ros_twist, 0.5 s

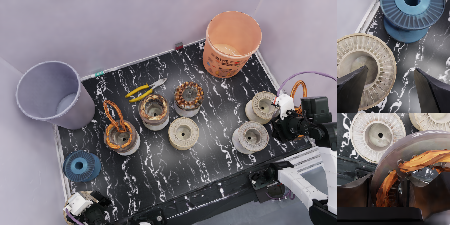R 165 -314 227, 41 14 -90, 28 -96 -2, 35. L 165 450 134, 78 35 -52, 41 -91 1, 73. Camera 122 145 1045, 29 -11 -95, -33 -94 0

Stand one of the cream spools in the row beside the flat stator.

right_twist: {linear: {x: 0.000, y: 0.000, z: 0.000}, angular: {x: 0.00, y: 0.00, z: 0.00}}
right_gripper: {position: 0.000}
left_twist: {linear: {x: 0.000, y: 0.001, z: -0.001}, angular: {x: 0.01, y: 0.00, z: 0.01}}
left_gripper: {position: 0.074}
